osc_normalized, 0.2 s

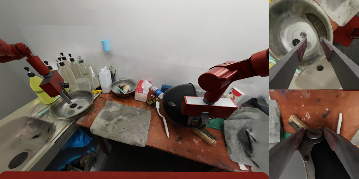R 371 -304 131, 9 -14 -99, 20 97 -12, 47. L 519 404 144, 3 -17 -98, -89 -45 5, 35. Base. Head 0 38. Camera 108 0 541, 79 0 -61, 0 -100 0

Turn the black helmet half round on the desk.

[0.025, 0.180, -0.009, -0.006, 0.001, -0.407, 0.47, 0.000, 0.000, 0.000, 0.000, 0.000, 0.000, 0.25, 0.000, 0.000, 0.000, 0.000, 0.000]
